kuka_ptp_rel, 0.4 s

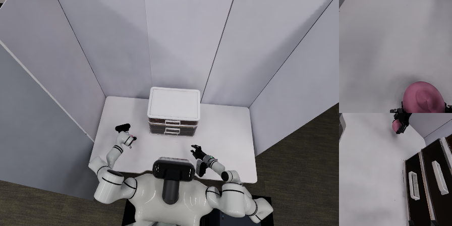R joints -9 94 -127 -97 63 17 -103, 323 -130 157, 59 54 -60, 70 2 71, 32. L joints -23 -104 112 68 -20 -60 -51, 376 320 50, 31 14 -94, 40 -91 0, 55. Camera -93 18 1453, 46 2 -89, 10 -99 2

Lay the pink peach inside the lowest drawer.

R: GRIP(31.0)
L: PTP_REL {A1 0.46, A2 1.77, A3 -0.66, A4 5.77, A5 -0.88, A6 -4.79, A7 -0.60}
L: GRIP(53.1)
